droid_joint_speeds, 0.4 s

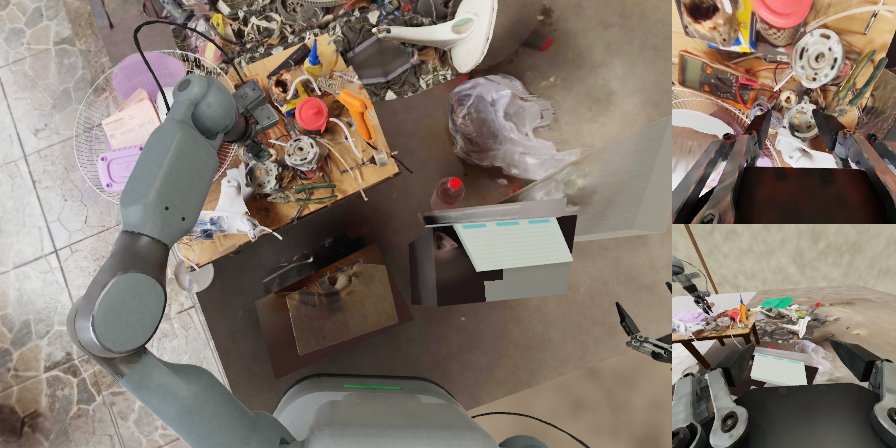R joints -126 54 120 121 66 -33 -55, 303 -450 261, 89 36 -27, 38 -93 1, 101. L joints 117 57 -64 -64 -70 42 60, 618 287 100, 12 -15 -98, -79 -61 0, 55. Camera 278 107 1055, 17 0 -99, 2 -100 0

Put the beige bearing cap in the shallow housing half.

[0.00, 0.00, 0.00, 0.00, 0.00, 0.00, 0.00, 0.00, -0.02, 0.18, 0.28, 0.05, -0.32, -0.12, -0.08, 0.46]
